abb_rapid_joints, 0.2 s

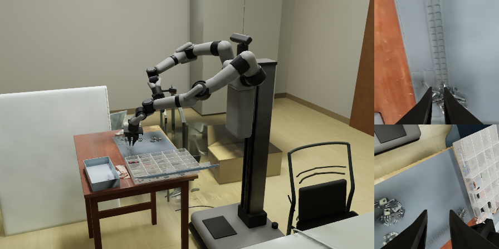R joints -66 62 -71 -85 -14 -62 -41, 382 -177 200, -10 56 -82, 36 79 49, 24. L joints -48 -17 -38 -34 -42 21 -63, 588 -78 61, 12 -19 -97, -98 11 -14, 13. Camera 911 1702 823, -32 -88 -34, -94 34 0
T_ROB_R: MoveAbsJ [-66.2,62.1,-71.3,-85.3,-13.8,-62.1,-41.2], vmax, fine, tool0;
T_ROB_R: g_MoveTo 24.2;
T_ROB_L: MoveAbsJ [-48.4,-17.4,-37.6,-34.2,-41.7,21.2,-63.3], vmax, fine, tool0;
T_ROB_L: g_MoveTo 12.6;

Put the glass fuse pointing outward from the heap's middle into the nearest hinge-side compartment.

T_ROB_R: g_MoveTo 24.3;
T_ROB_L: MoveAbsJ [-41.5,-23.0,-20.7,-34.6,-64.0,17.1,-67.0], vmax, fine, tool0;
T_ROB_L: g_MoveTo 12.2;
